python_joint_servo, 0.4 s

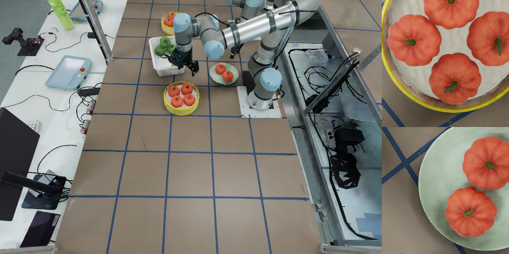R joints 149 -87 116 -136 -91 91, 174 158 188, 15 24 -96, -52 -81 -28, 89. L joints -78 -89 -108 -77 88 -44, 465 324 209, -6 -5 -100, 83 -55 -3, 89. Camera 460 1128 1017, -2 -49 -87, -100 -1 3
right.servo_j([2.594, -1.523, 2.022, -2.374, -1.584, 1.580])
right.gripper.move(0.089)
left.servo_j([-1.360, -1.548, -1.891, -1.342, 1.532, -0.772])
left.gripper.move(0.089)

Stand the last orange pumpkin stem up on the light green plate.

finish()
